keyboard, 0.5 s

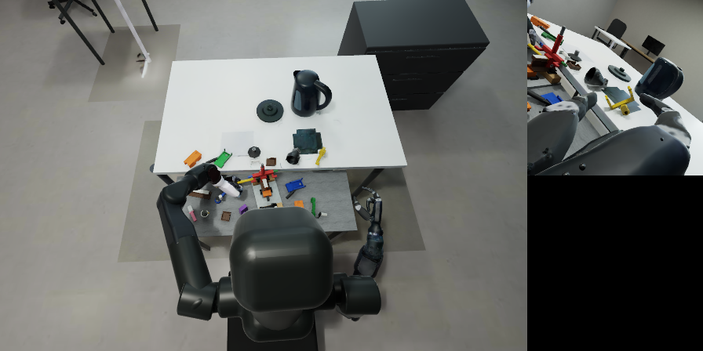R 373 938 323, -68 3 73, 62 -51 59, 45, tips -1 95 168, -4 160 182, -10 98 117, -31 99 119, -48 100 120. L -137 1115 449, 61 46 65, 13 74 -66, 12, tips -7 115 157, -7 156 166, 8 110 110, 33 113 109, 41 114 111. Camera 1092, -1 92 40, 100 2 0

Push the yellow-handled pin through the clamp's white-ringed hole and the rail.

R> z6 L> d5 x12
